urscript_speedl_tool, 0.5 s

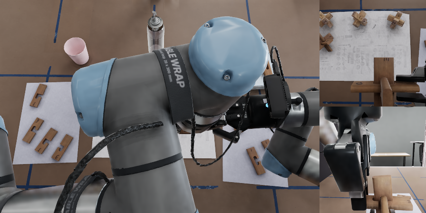R 91 525 170, -98 20 -1, 0 2 100, 24. L 60 509 136, -2 100 3, 100 2 -1, 28. Camera 809, 1 94 34, 100 -1 0

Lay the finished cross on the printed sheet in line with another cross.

speedl(in_tool([0.001, 0.000, 0.000, 0.01, -0.01, 0.00]), a=5) # right
rq_move(255) # right
speedl(in_tool([0.001, 0.000, 0.000, 0.00, 0.00, 0.00]), a=5) # left
rq_move(255) # left
